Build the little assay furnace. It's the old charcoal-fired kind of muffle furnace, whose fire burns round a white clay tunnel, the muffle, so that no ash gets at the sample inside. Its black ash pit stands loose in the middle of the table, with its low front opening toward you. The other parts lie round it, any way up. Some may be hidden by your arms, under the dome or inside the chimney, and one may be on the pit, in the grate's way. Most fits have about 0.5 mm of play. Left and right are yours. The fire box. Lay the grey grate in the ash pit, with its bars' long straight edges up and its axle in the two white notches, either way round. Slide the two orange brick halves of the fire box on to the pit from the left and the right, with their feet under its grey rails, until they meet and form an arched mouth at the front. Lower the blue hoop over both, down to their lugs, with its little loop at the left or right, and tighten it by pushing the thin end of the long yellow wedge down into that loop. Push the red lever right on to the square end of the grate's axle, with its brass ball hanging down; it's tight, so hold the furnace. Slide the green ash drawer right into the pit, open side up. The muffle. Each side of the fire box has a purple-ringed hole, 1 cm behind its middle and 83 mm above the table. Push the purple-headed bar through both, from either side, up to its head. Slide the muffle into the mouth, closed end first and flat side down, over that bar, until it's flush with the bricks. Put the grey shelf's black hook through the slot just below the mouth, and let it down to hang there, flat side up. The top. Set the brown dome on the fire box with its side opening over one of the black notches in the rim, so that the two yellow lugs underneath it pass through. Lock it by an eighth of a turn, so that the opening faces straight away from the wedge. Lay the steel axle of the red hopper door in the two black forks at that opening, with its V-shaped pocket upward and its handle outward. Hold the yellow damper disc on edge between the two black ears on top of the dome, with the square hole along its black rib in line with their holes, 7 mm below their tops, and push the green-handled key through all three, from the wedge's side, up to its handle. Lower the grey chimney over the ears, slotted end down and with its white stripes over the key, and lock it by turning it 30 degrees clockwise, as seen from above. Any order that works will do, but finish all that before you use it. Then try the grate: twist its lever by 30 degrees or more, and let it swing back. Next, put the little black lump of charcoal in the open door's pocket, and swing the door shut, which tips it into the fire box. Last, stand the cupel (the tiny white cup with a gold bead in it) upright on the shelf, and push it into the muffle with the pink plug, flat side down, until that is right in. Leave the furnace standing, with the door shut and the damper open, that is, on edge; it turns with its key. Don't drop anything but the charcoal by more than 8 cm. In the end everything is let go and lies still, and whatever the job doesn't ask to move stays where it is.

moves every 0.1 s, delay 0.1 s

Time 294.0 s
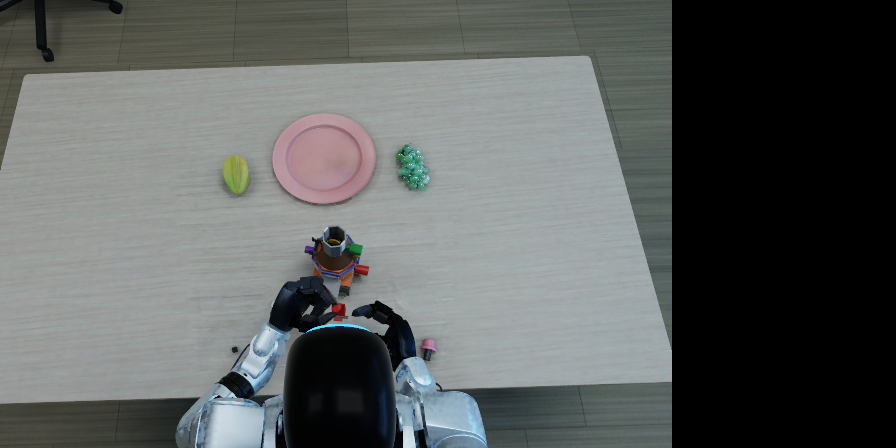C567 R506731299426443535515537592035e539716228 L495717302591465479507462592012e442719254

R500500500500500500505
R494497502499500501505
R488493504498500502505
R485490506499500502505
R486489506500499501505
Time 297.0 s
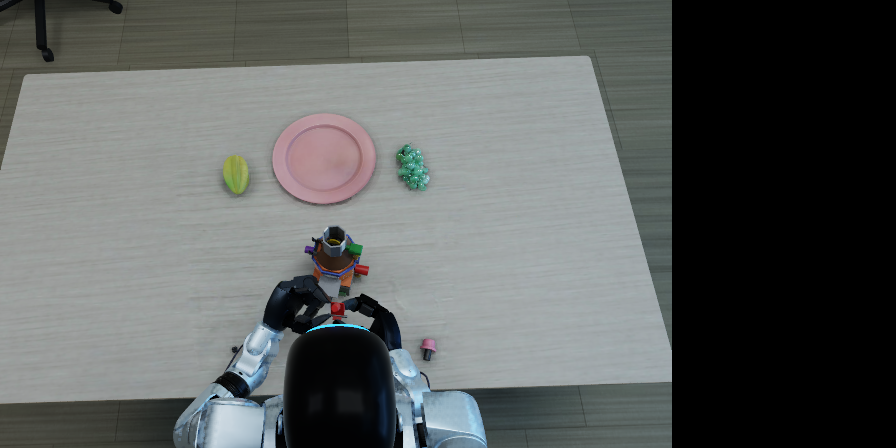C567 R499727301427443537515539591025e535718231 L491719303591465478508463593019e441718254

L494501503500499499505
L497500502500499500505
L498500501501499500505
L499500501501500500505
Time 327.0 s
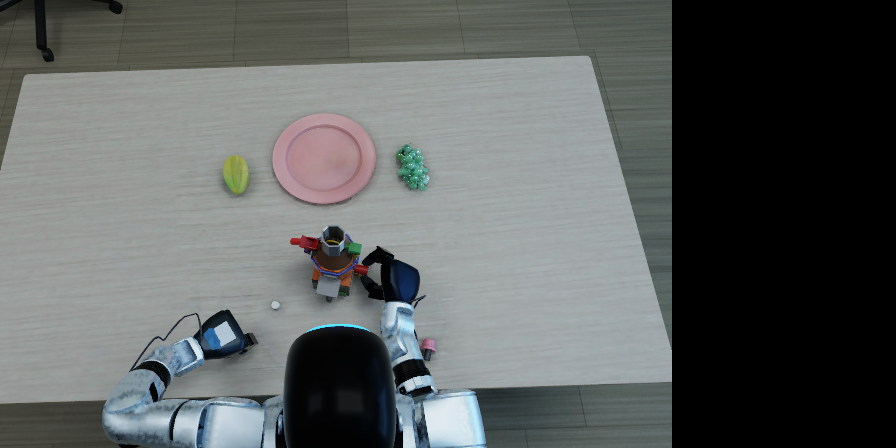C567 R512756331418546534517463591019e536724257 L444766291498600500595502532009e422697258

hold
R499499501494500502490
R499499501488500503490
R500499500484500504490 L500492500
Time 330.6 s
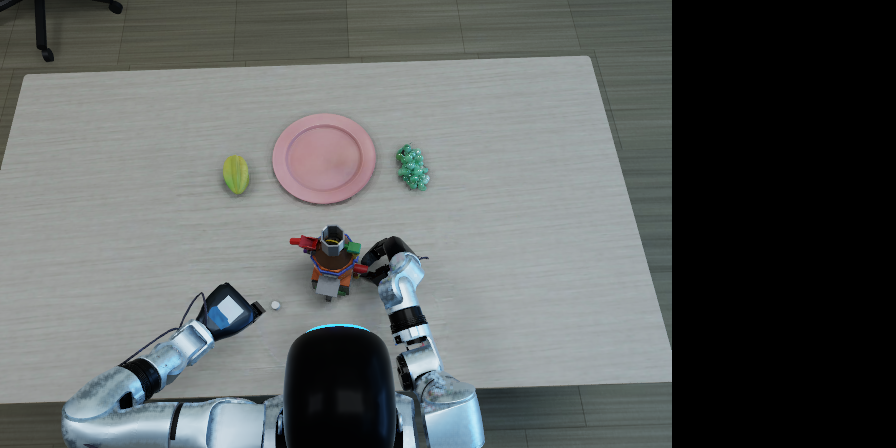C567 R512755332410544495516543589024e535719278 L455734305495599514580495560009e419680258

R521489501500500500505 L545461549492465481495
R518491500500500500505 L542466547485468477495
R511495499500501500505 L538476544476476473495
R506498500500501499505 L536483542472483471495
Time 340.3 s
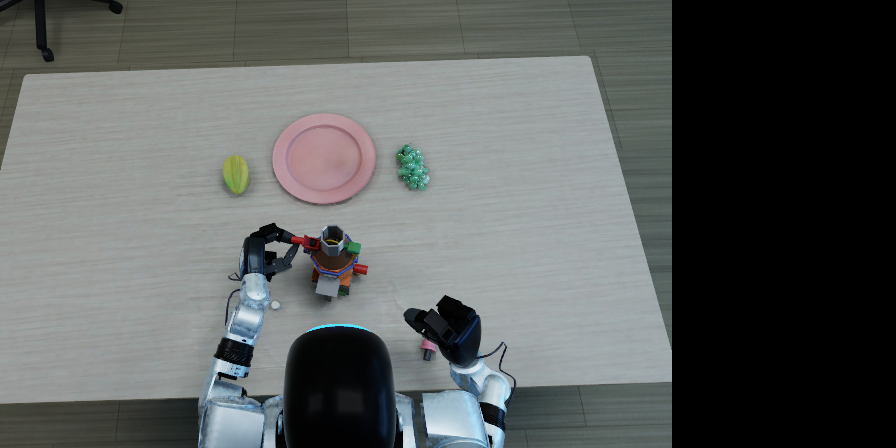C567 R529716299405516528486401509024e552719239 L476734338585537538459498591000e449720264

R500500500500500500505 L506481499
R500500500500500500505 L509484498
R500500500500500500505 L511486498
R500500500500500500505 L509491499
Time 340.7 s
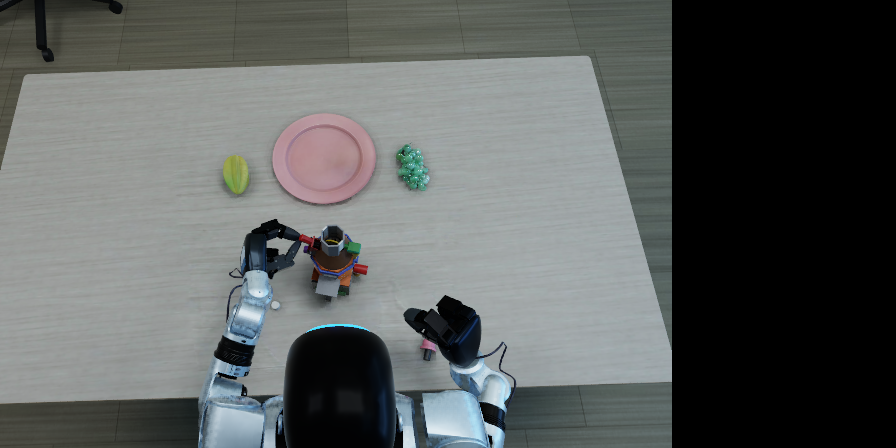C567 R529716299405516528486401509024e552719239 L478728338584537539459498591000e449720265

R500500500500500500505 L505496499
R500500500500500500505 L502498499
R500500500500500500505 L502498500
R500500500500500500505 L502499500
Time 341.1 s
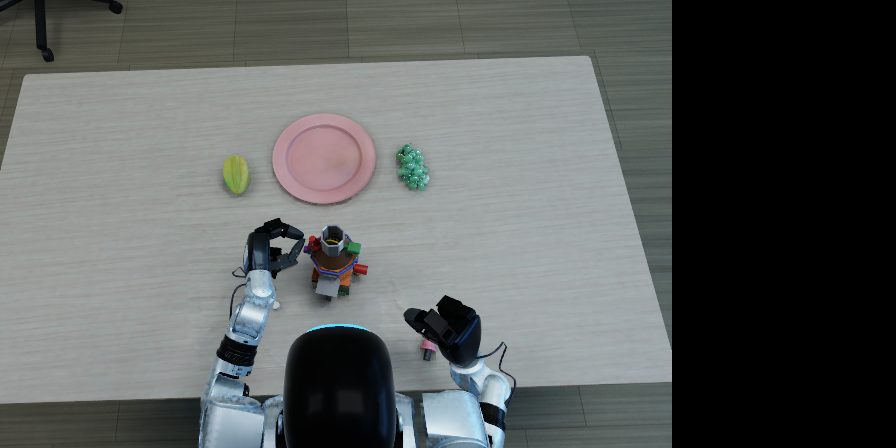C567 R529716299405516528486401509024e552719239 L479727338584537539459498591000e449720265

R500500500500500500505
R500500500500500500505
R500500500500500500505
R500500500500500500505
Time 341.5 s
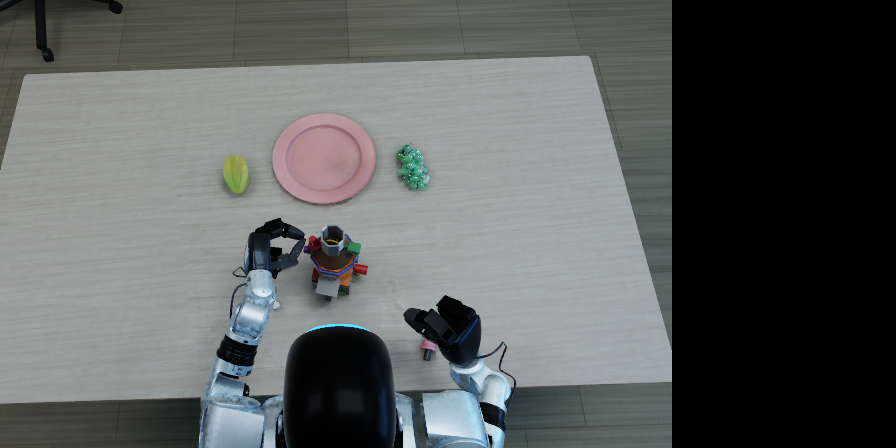C567 R529716299405516528486401509024e552719239 L479727338585536539459498591000e448719264

R500500500500500500505
R500500500500500500505 L482502488504504508533
R500500500500500500505 L463504476508507517533
R500500500500500500505 L460512470512515528528
R500500500500500500505 L470516473513521533518
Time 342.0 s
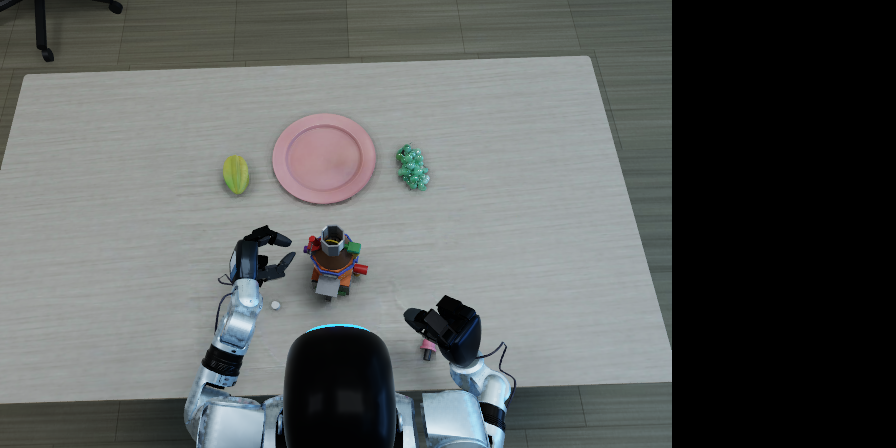C567 R529716299405516528486401509024e552719239 L469731331580549534467488594019e440717259

R500500500500500500505 L479523477509526537513
R500500500500500500505 L483529478504528537509
R500500500500500500505 L487533480498529537508
R500500500500500500505 L488537480494528537506
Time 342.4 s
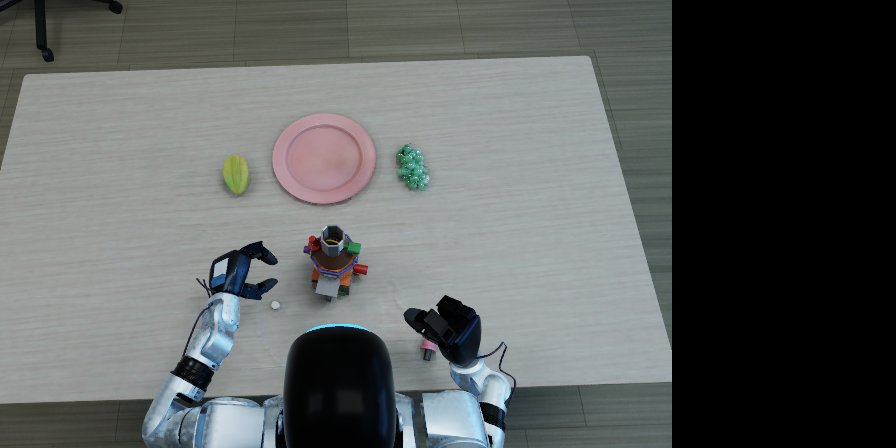C567 R529716299405516528486401509024e552719239 L464739323560579514508476597026e430709256

R500500500500500500505 L490542482491527535506
R500500500500500500505 L491547482489525534505
R500500500500500500505 L494543485490517525505
R500500500500500500505 L495537488493510516505
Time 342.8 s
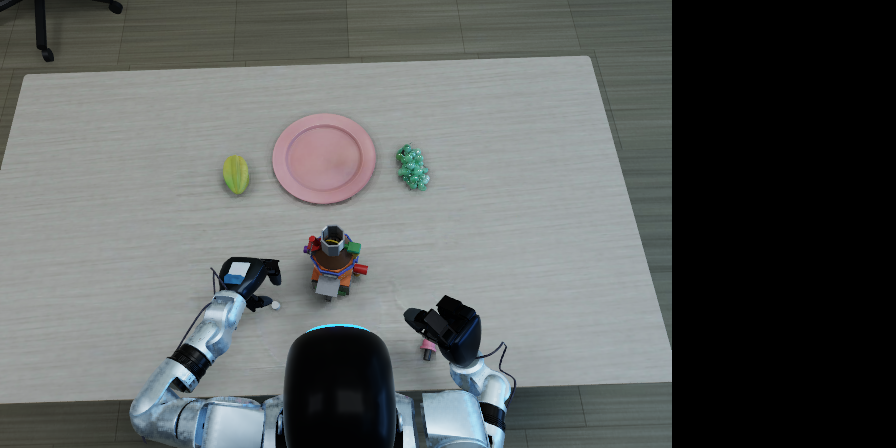C567 R529716299405516528486401509024e552719239 L463753318528596491543496590026e428706261

R500500500500500500505 L496522494497504507505
R500500500500500500505 L495510498499501504505
R500500500500500500505 L494501501501500502505
R500500500500500500505 L495499502501499502505
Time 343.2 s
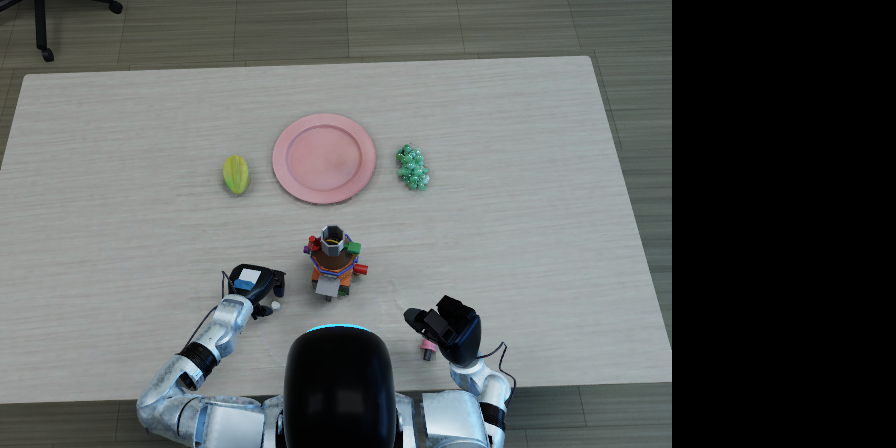C567 R529716299405516528486401509024e552719239 L463759316523596486546502589026e430707263

L495499503501499501505
L495499503501499501505
L496499502501499501505
L497499502501500501505
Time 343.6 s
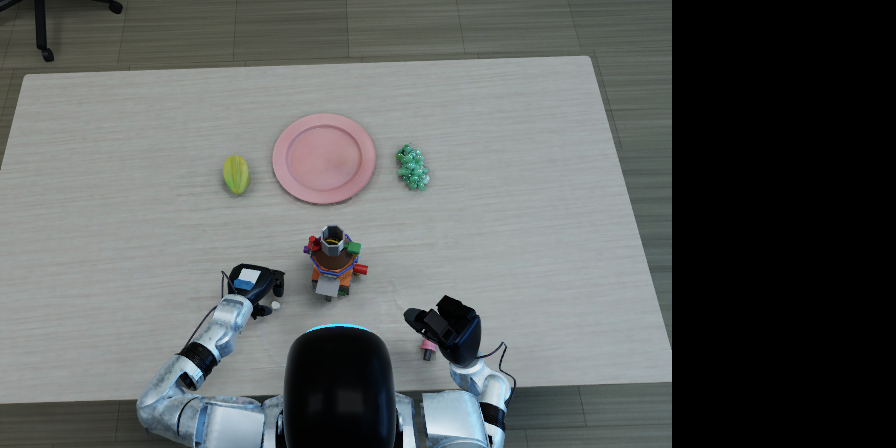C567 R529716299405516528486401509024e552719239 L463759316522597487546502589027e430707263

L498500501500500501505
L499500500500500500505
L499500500500500500505
L500500500500500500505
L500501499500500500505
hold
L502509498
L503518497
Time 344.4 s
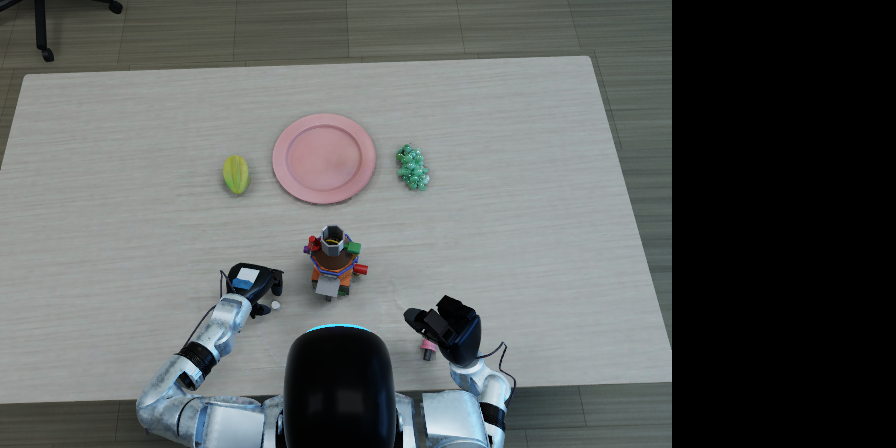C567 R529716299405516528486401509024e552719239 L462759316522597488546501589027e430708263

L504521496
L505518497
L503510499500501501472
L503505499500501500472
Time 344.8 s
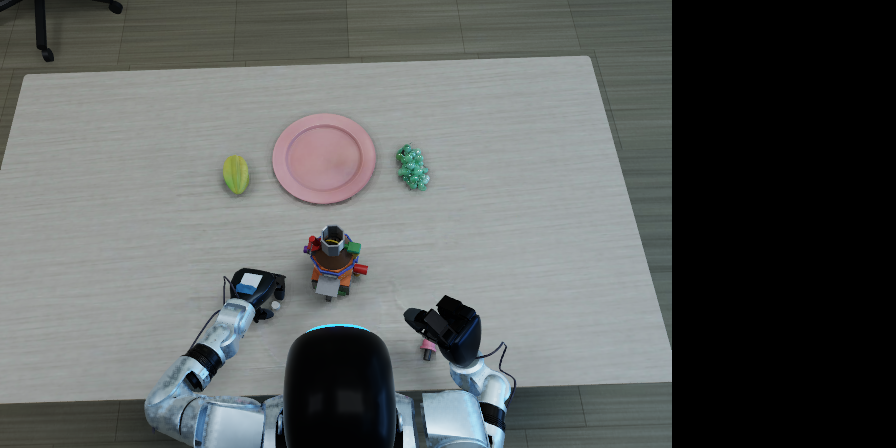C567 R529716299405516528486401509024e552719239 L463765315521597487545502589019e432710263

L502501500500501500481
L502501500500500500488
L502501500499500500488
L502501499499500500488
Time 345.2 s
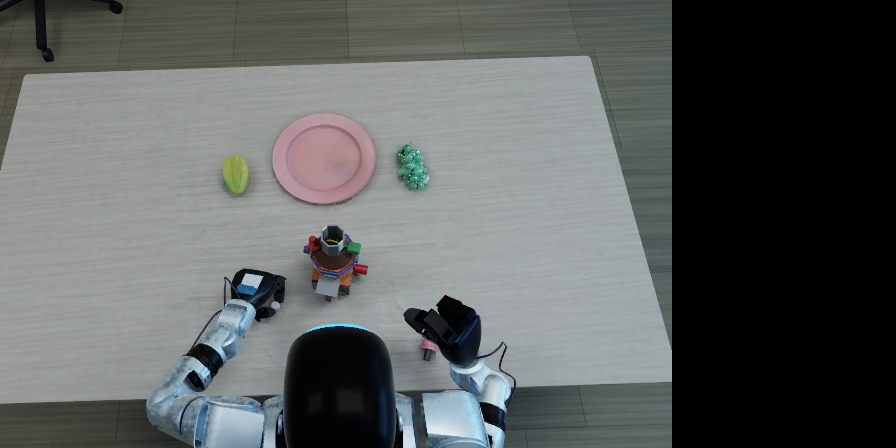C567 R529716299405516528486401509024e552719239 L463765315521597488545501589016e432710263

L502501499
hold
hold
hold
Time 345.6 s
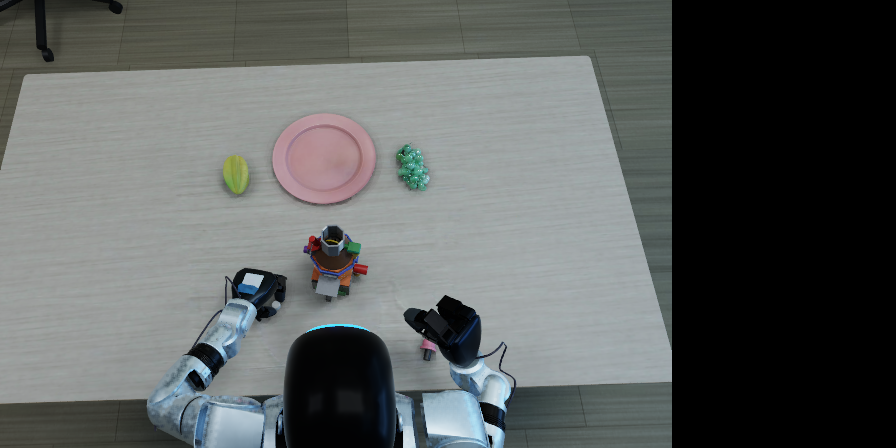C567 R529716299405516528486401509024e552719239 L464765316521597487546502589016e432710263

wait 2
L501492499
L501484499
L500470500
L499460503
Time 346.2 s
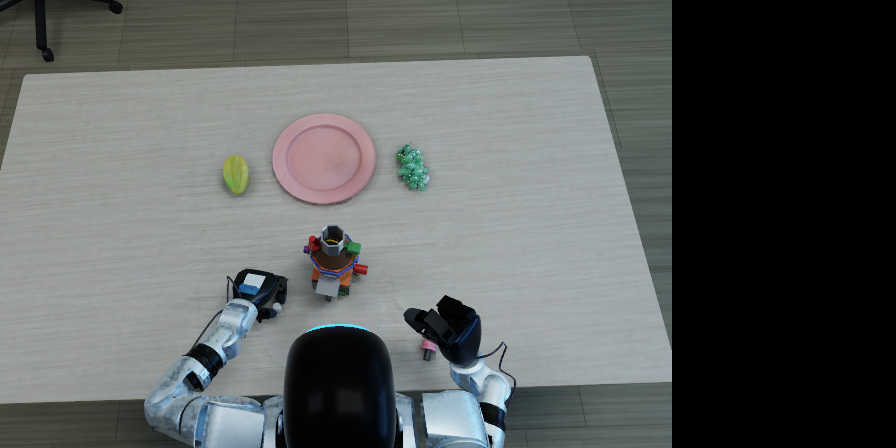C567 R529716299405516528486401509024e552719239 L464762314520597485547504588016e431709263

L500464504
L501473504502499498490
L500486504
L498492504
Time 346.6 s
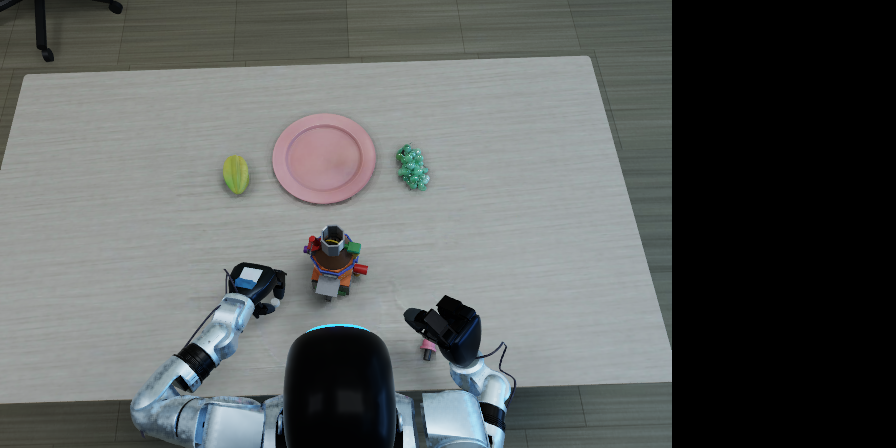C567 R529716299405516528486401509024e552719239 L464753314521597485546503588016e428706262

L498496504
L498496504
L498496504
L498496504
L498497503
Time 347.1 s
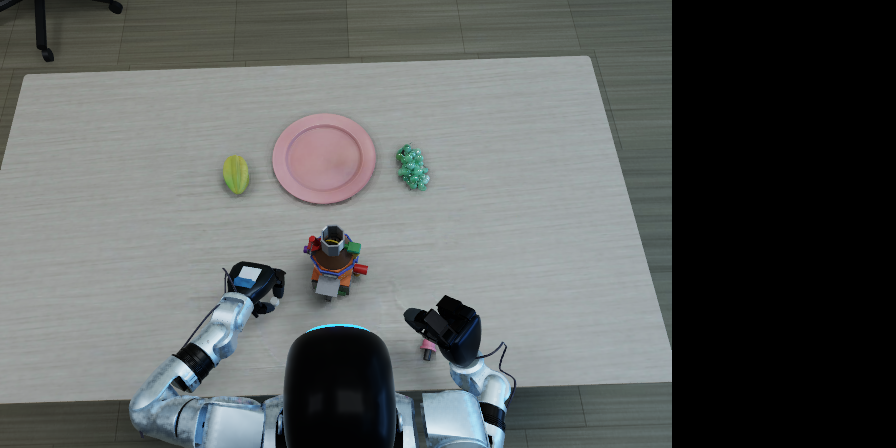C567 R529716299405516528486401509024e552719239 L464752315521597486546503589016e428705262

L499498502
hold
hold
hold
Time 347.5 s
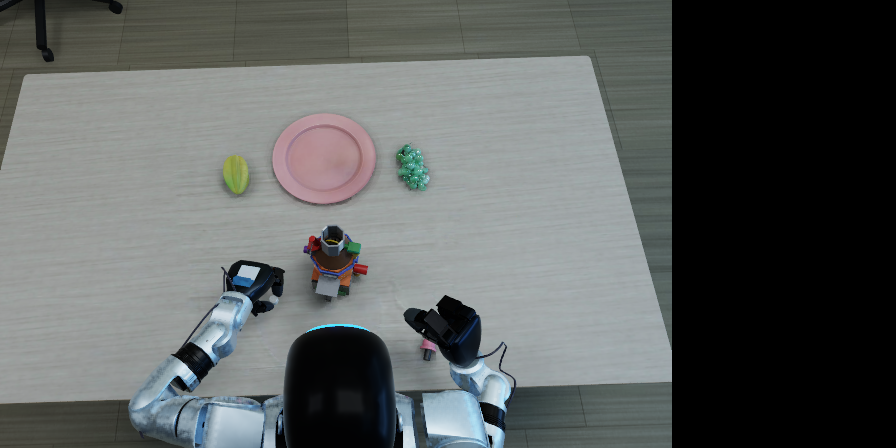C567 R529716299405516528486401509024e550719239 L464752315522597487545502589016e427705261

R479501503500499499500 L509491496494500488490
R458502506 L517483492487499475490
R442501502 L525475488482498463490
R440500497500499498500 L528471488481497458490
R453500496 L530469488482495456490
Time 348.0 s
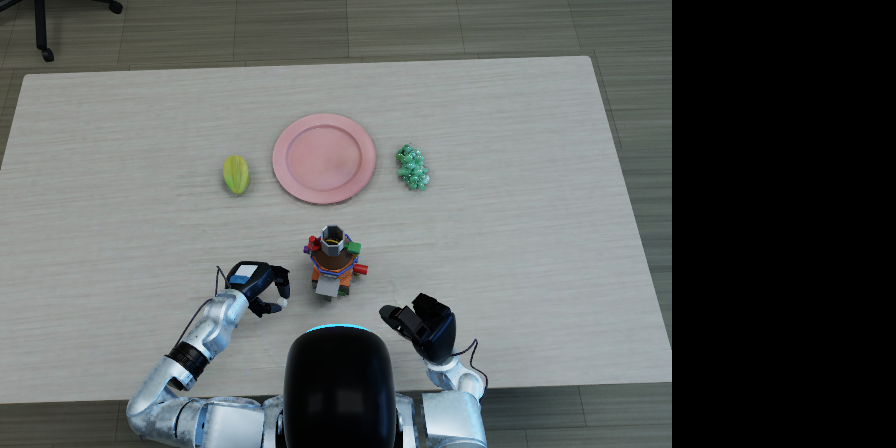C567 R514716300405515528487401510024e543721238 L471745312554580472544501590016e428706260

R466501499 L531468488483494455490
R481501500 L531468487485493454490
R489500499 L530467488487492454490
R494498499 L530467488489490454490
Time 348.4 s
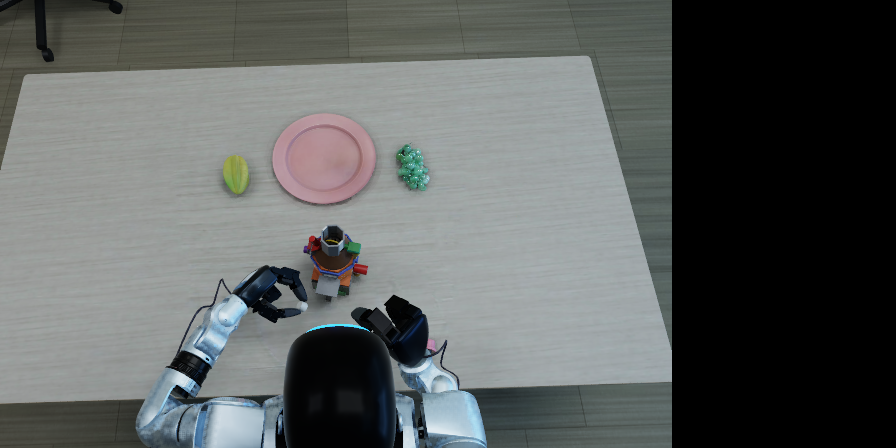C567 R507717300406518528485402511024e536721237 L481735308588535468535496593016e431710255

R495498499 L530467488490488455490
R496498499 L530467487492486457490e532522469
R496498499 L529467487494485458490e538520468
R497498499 L523473489496487468490
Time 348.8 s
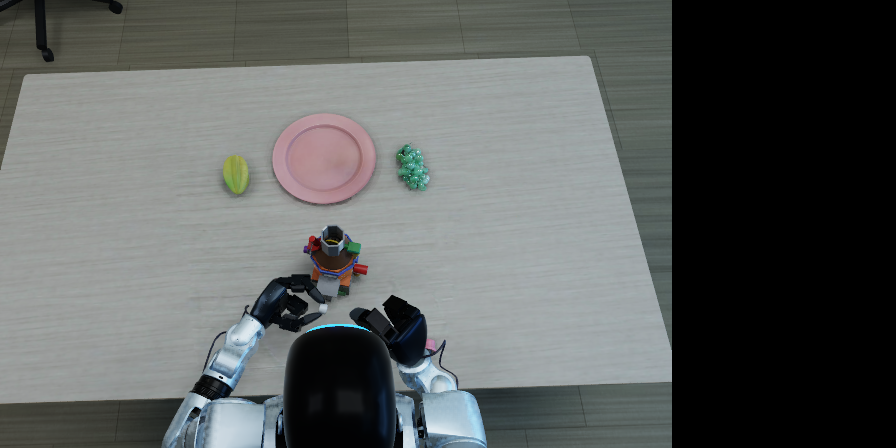C567 R506717299405518527485402510024e536721237 L491725304597482485514493599016e440717247

R498498500 L517480491498491477490
L512489492499497488490
L509494494500500493490
L506497495500502497490
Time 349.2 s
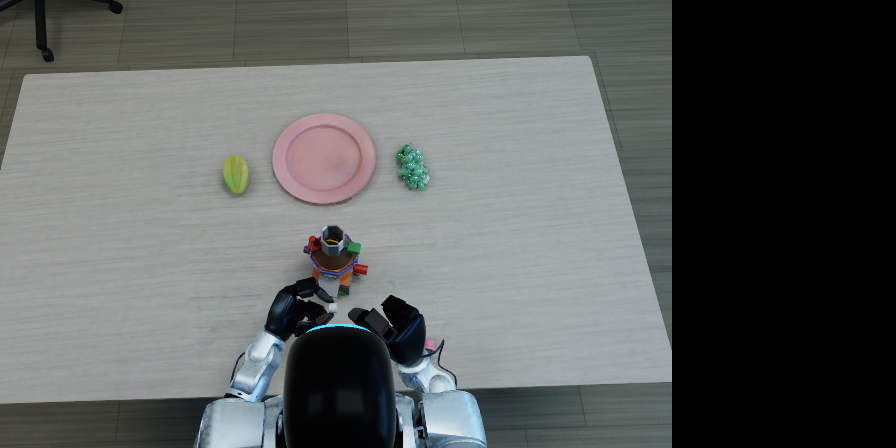C567 R505717299405517527485402509024e536721237 L494720303594466495503492600016e447720241

L506498495499502497490
L506499495499502497490
L506499495499502497490
L505499496
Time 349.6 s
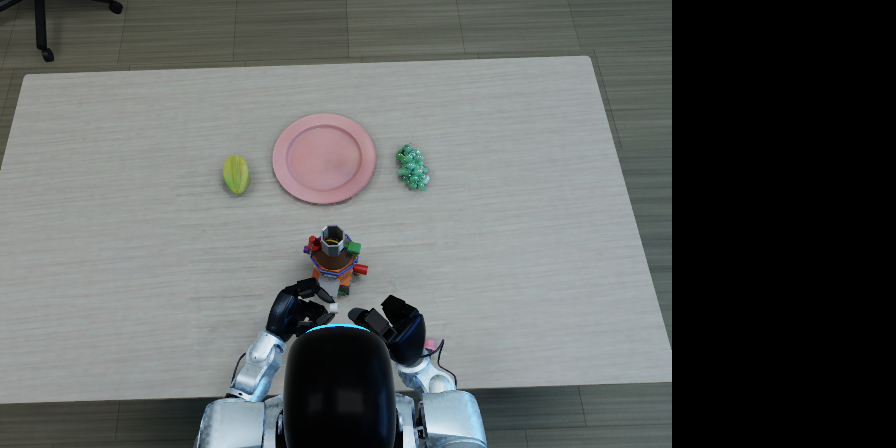C567 R505717299405517527485402510024e536721237 L495720303593464494503492600016e447720241

L503500497
L502500498
hold
hold
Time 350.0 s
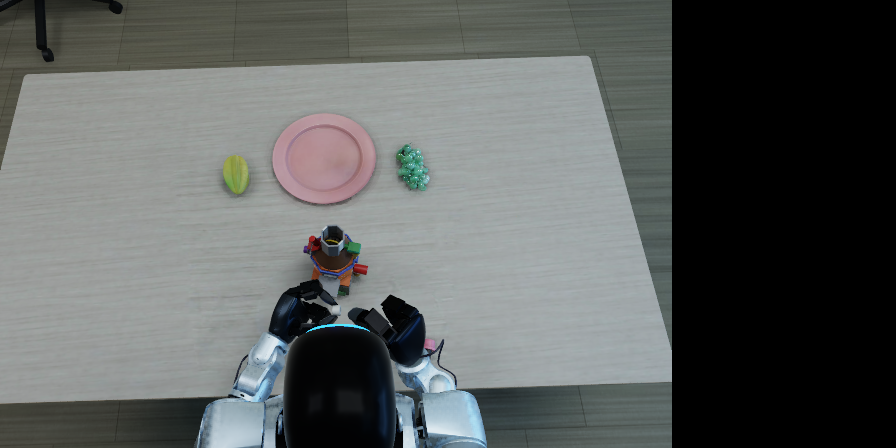C567 R505717299405517527485402510024e536721237 L496720302593463493504492600016e448720241

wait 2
R491502502500501502500
R483504504
R479506505
R480507505
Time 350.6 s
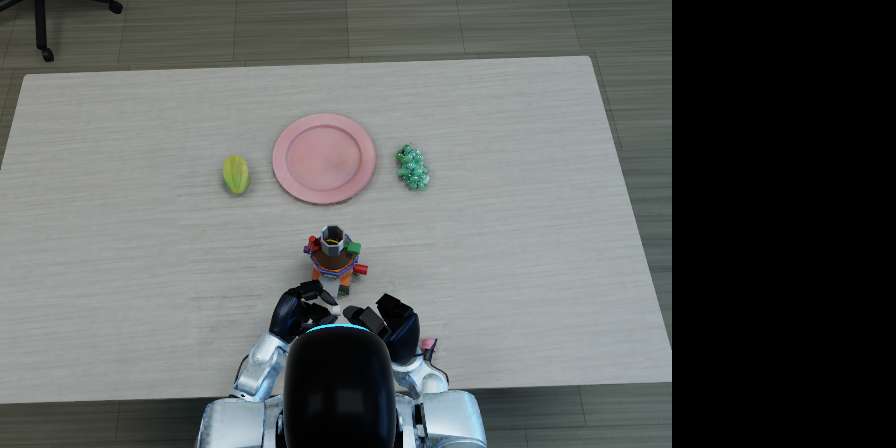C567 R501717301405515529487401509025e533721238 L496720302593463493504492600016e448720241

R487505503500499499473
R493503500500499499473
R497501498500499500482
R497500498500499500486
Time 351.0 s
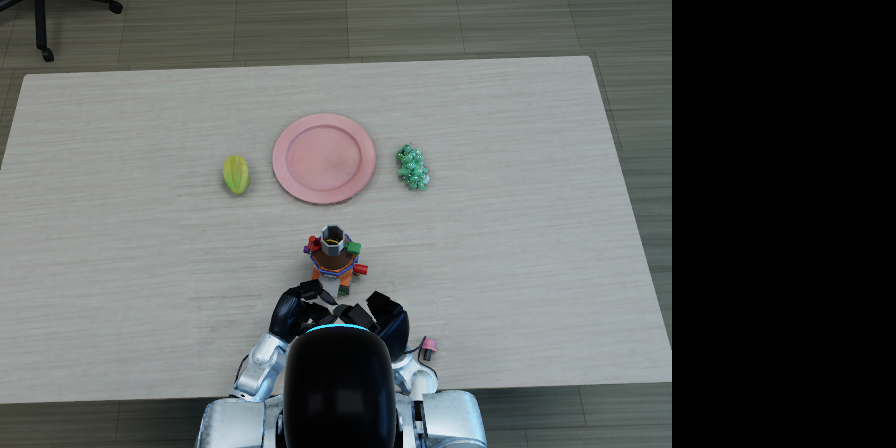C567 R499718302406516529487401510017e532721239 L495719302593463493504491600016e448720241

R497501498500499500486
R497501498500499500486
R497500498
R497500498
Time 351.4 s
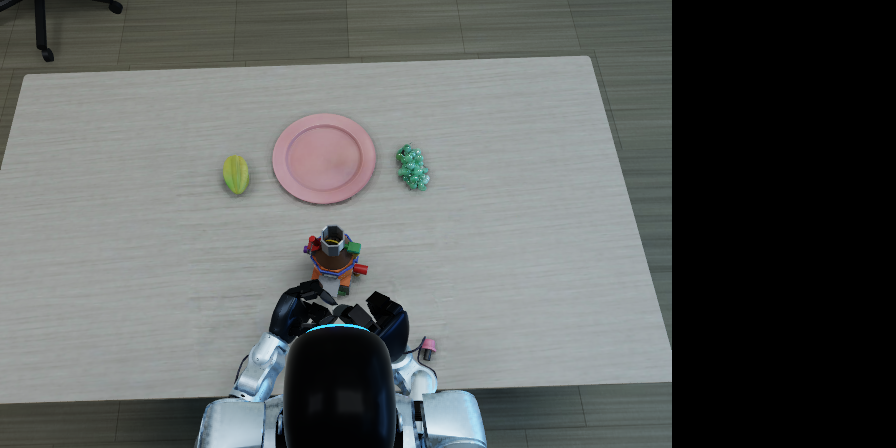C567 R499718302406516530487401509017e531721239 L495720302593463494504492600016e448720241

R498500499
R498500499
R498500499
R498500499
R498500499
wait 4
R499499499500499500514
R499499499500499500509
R499499499500499500507
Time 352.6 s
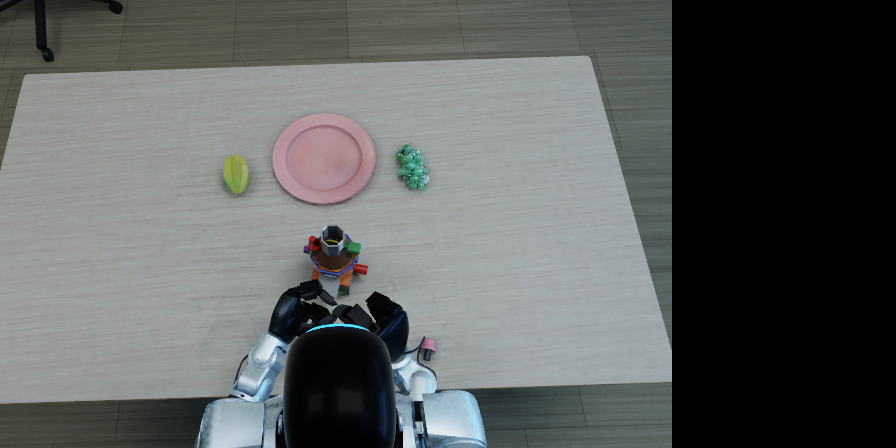C567 R498718301405516527486401510018e531721239 L495720302593463493504492600016e448720241

R503499502
R505499503501503500500
R505499503501503500500
R503500502
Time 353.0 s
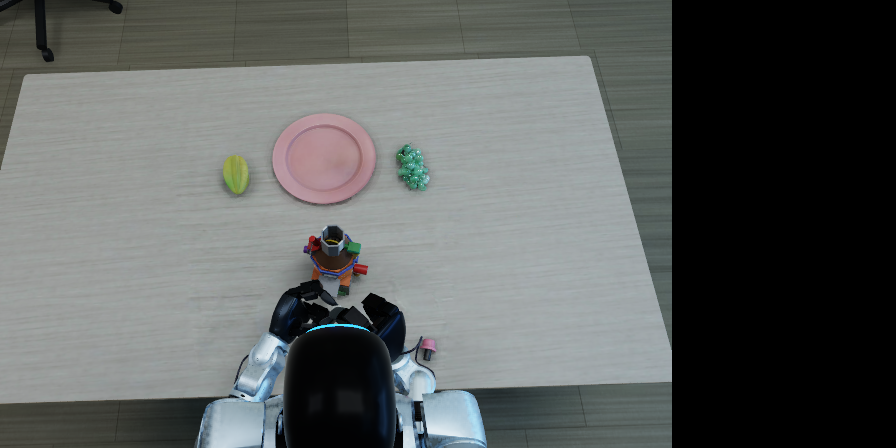C567 R497718301405516526486401510018e531721239 L496720302593463493504492600016e448720241

R502500500
hold
hold
R500501500500500500480
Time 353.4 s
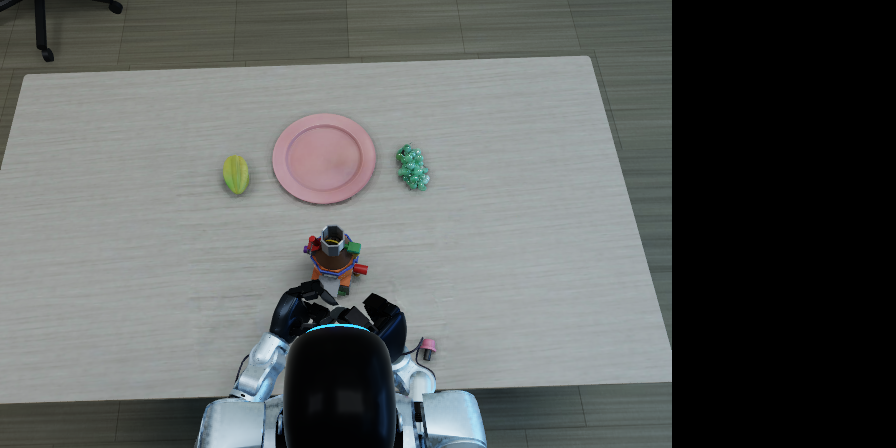C567 R498718301405516527486401509018e531721238 L496720302593463493504492600015e448720241

R500501500500500500480
R500501500499500501486
R500501500499500500487
R500501500500500500487
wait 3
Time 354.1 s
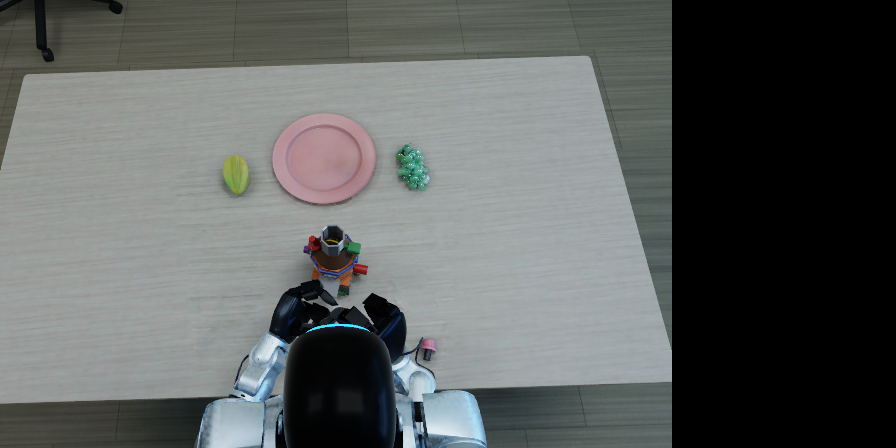C567 R497718301405515527487401509016e531721238 L496720302593463493504492600015e448720241

hold
L499500501500500500516
L499500501500500500516
L499500501500500500513
L501498500500500500509
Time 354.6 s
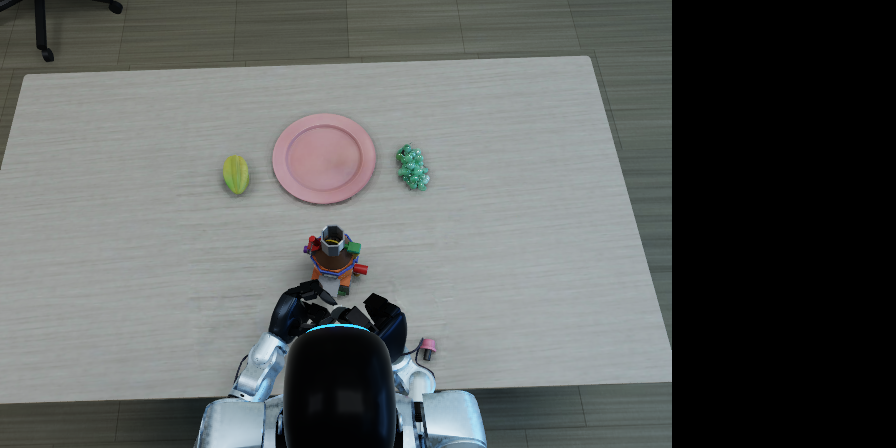C567 R498718301405515528487401509016e531721239 L495720302593464494504492600019e448720241

L501498500500501500507
L501498500500501500506
L501499500501501500505
L501498500501500499505
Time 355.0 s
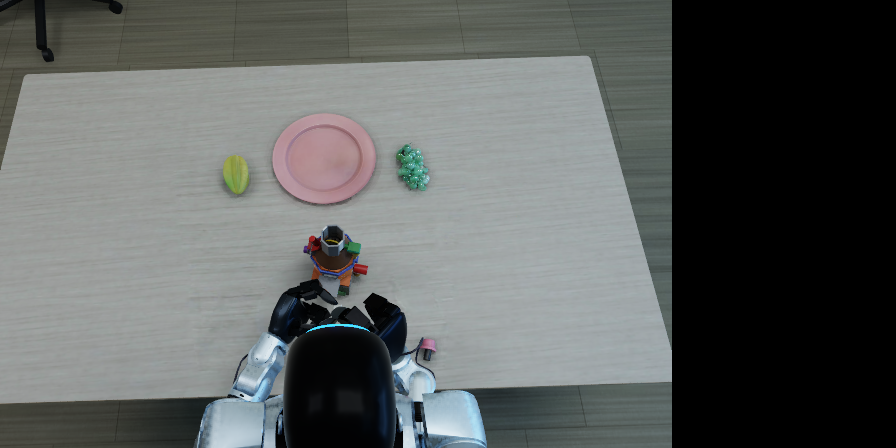C567 R498718301405515528487401509016e531721239 L495720302593464493504493600021e447720241

L491502501501500499505
L482506501500500499505
L477509502500499500505
L479508503500499500505
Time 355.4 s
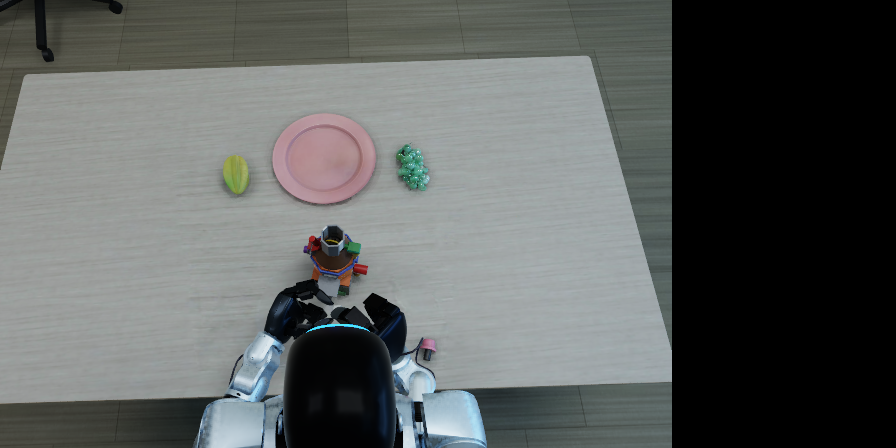C567 R498718301405515528487401509016e531721239 L491721302593463492505492600022e446719241

L487505502500499500505
L492503502499499500505
L497500501500499500505
L497501501500499500505
